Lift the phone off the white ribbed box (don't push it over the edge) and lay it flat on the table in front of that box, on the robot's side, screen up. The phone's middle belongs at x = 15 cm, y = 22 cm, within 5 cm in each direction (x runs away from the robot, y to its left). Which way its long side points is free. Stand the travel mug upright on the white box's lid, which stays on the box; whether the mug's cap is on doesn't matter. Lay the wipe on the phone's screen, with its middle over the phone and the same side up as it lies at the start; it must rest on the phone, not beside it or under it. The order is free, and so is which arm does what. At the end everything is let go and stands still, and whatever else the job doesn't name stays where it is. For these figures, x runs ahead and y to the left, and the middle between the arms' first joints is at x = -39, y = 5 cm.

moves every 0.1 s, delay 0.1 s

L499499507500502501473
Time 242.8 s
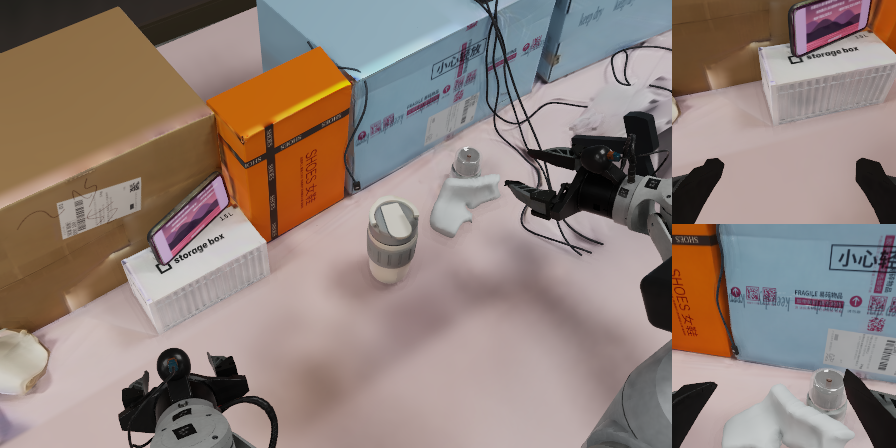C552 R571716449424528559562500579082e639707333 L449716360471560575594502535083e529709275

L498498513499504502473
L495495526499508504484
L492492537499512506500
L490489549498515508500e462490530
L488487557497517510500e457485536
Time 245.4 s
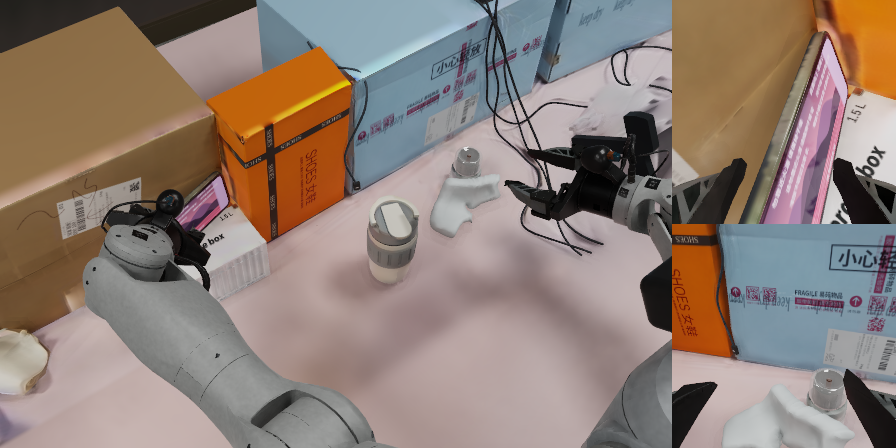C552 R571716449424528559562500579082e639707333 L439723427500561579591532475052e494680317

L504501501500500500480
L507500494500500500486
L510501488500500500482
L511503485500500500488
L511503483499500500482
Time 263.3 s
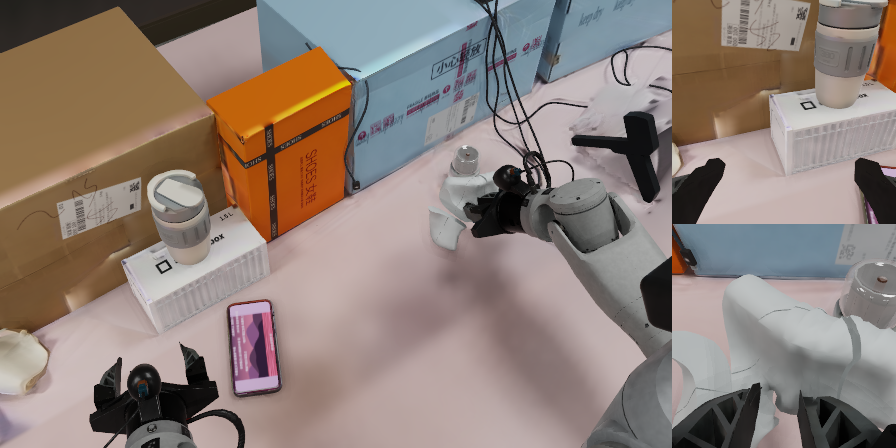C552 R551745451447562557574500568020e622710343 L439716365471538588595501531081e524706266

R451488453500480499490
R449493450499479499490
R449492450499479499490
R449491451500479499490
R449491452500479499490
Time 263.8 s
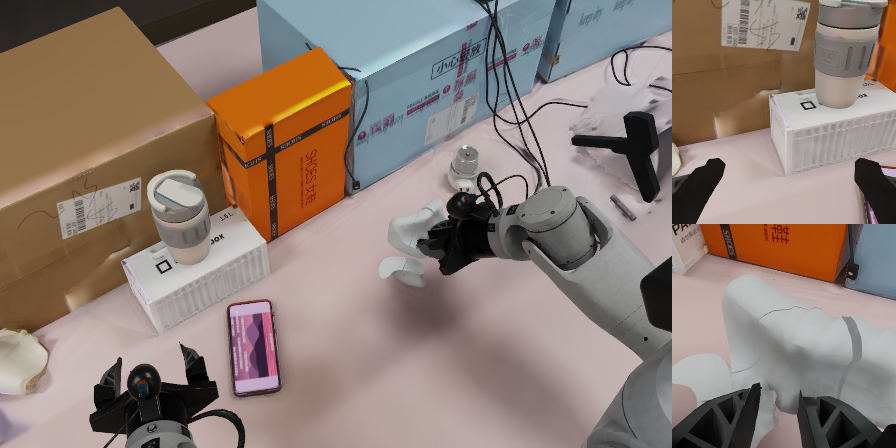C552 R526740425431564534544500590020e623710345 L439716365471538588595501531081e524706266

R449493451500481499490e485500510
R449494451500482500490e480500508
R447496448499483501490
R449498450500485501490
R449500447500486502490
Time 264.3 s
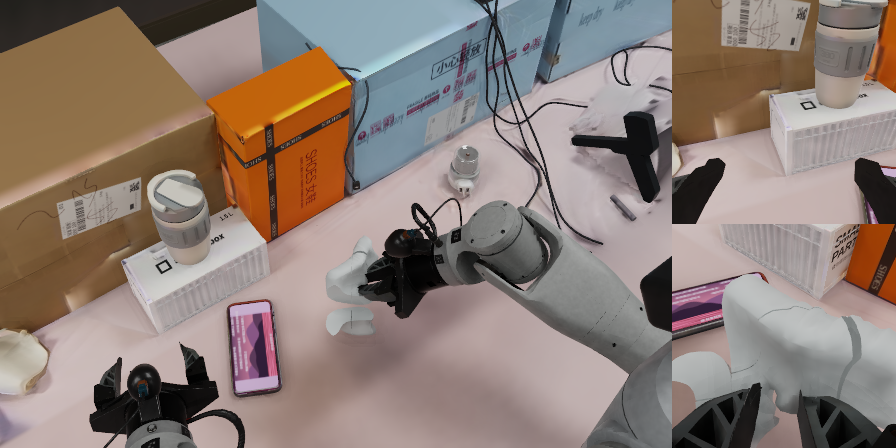C552 R501738400424564511515500599020e616709348 L439716365471538588595501531081e524706266

R450501447501487503490
R451502453501489502490
R453503457500490502490
R457503471500494501490e466493493
R463506482500497500490e467492493
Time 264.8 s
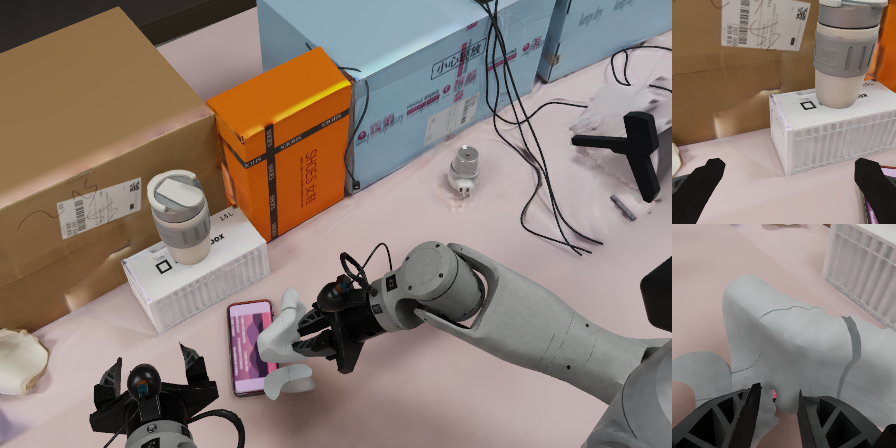C552 R477740378421562498497499600020e603707348 L439716365471538588595501531081e524706266

R472507497
R481510510
R490512521
R494512524
R497515523
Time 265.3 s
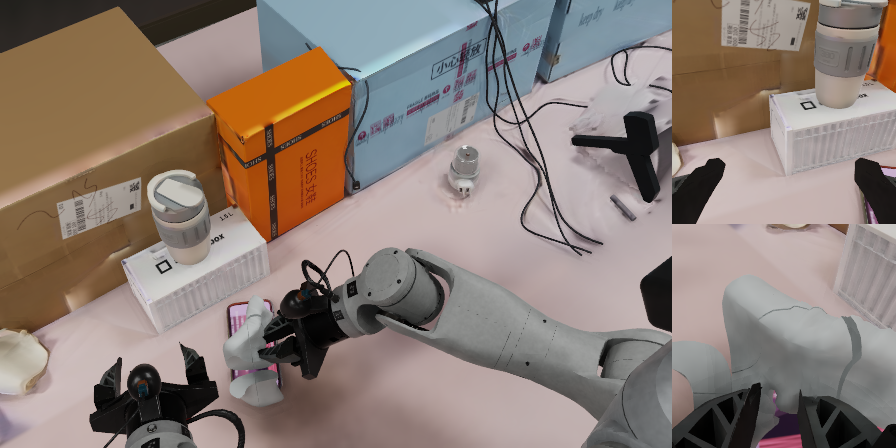C552 R468745382421561497496499600020e592704350 L439716365471538588595501531081e524706266

R498517520
R498517516
R499515513
R500510508
R500507504e500498508
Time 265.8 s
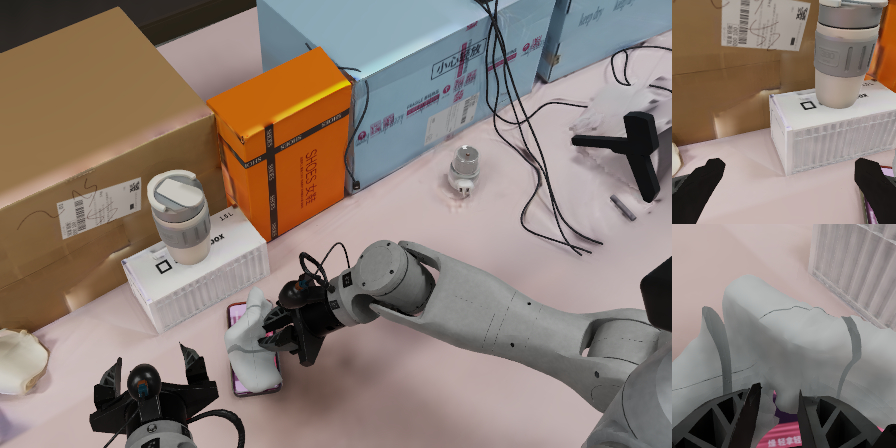C552 R467752389421562497496499600020e590702355 L439716365471538588595501531081e524706266

R499503502500500500522e501499507
R500502501500500500522
R499499500500500500518
hold
hold
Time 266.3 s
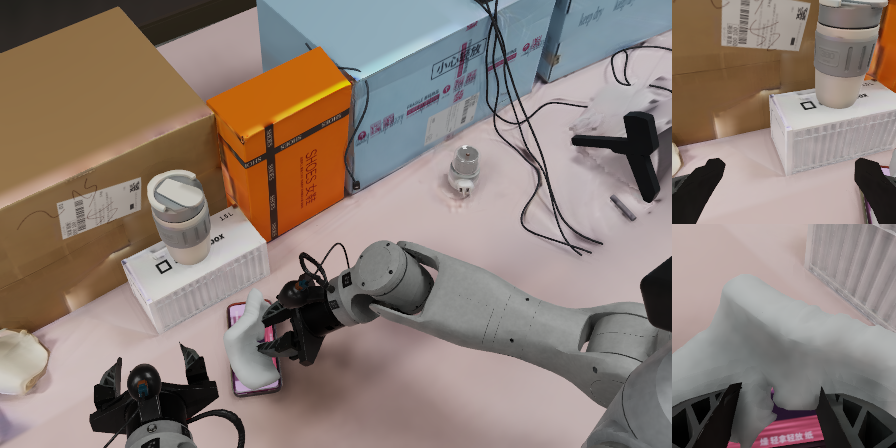C552 R467753390421562497496500600041e590702356 L439716365471538588595500531081e524706266

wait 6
R503497499
R506494500
R512489501
R517485502
R524477503500500501540
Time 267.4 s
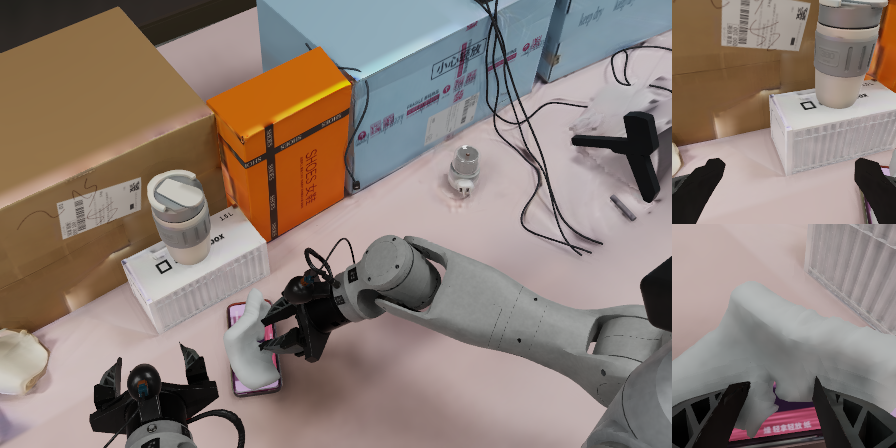C552 R471748390421562497496500600041e595703356 L439716365471538588595500531081e524706266

R531472504500500501540
R537469506500500500527
R540467508501500500509
R537470509
R533475508
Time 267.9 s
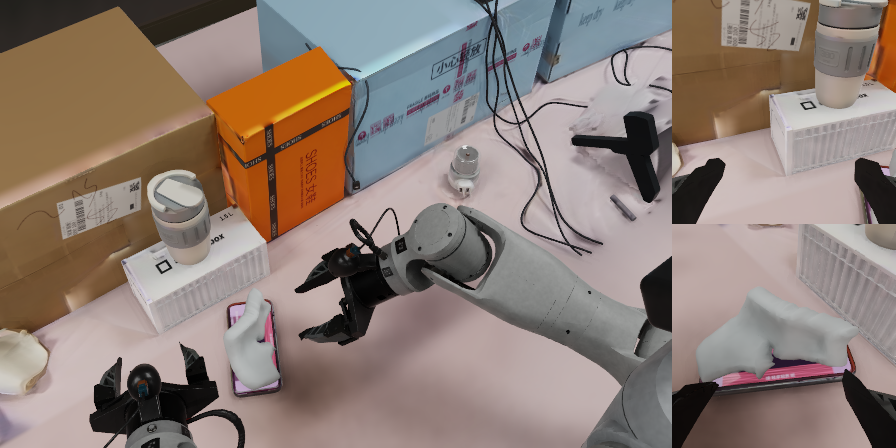C552 R488734393422562496495500600081e608707357 L439716365471538588595500531081e524706266

R524483505
R517488505
R508495502
R503499502e500501496
Re499501495
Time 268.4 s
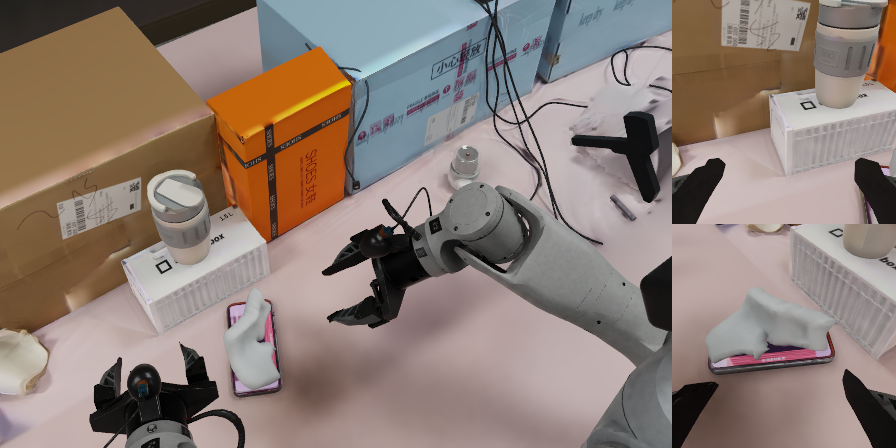C552 R496728394422562497495499600081e614707358 L439716365471538588595500531081e524706266

hold
hold
hold
hold
hold
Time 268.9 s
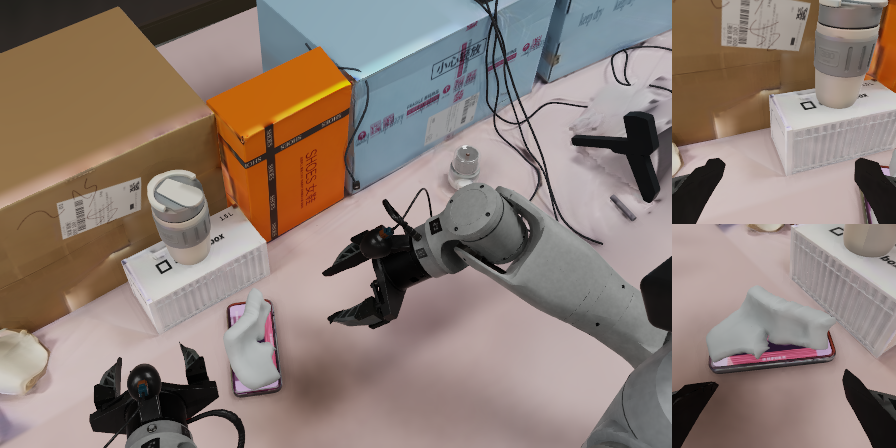C552 R495728394421562497495500600081e614708358 L439716365471538588595500531081e524706266

hold
hold
hold
hold
hold
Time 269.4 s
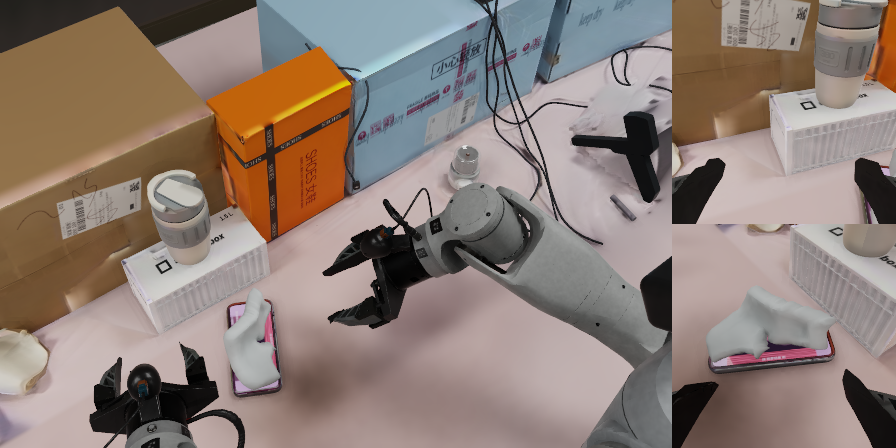C552 R496728394421562497496499600081e614708358 L439716365471538588595500531081e524706266

hold
hold
hold
hold
hold
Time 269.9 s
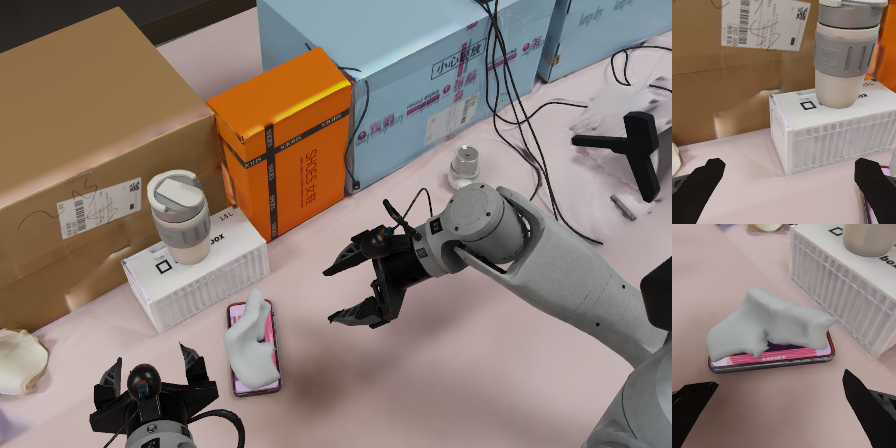C552 R496728394421562497496499600081e614708358 L439716365471538588595500531081e524706266

done
